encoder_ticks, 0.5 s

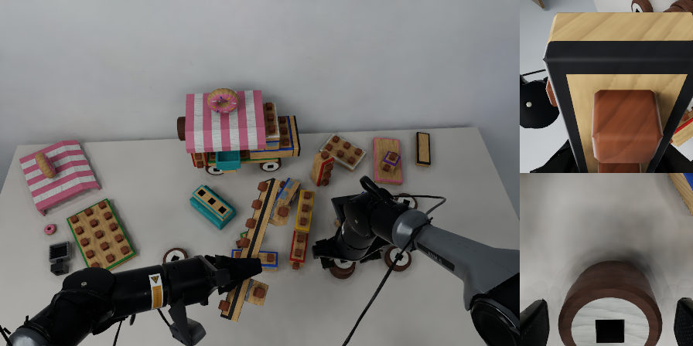R joints 25 102 -58 -1 49 19, 285 -167 39, 1 0 -100, 12 -99 0, 69. L joints -25 71 -33 84 -44 54, 214 24 220, 27 -89 -36, 33 44 -84, 31. Camera 14 15 800, 54 -3 -84, -5 -100 0
2333,3211,1385,2037,2601,2261,69,1762,2857,1668,3003,1552,2660,31

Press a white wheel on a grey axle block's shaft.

2337,3221,1390,2031,2587,2269,30,1760,2868,1668,3008,1555,2659,0
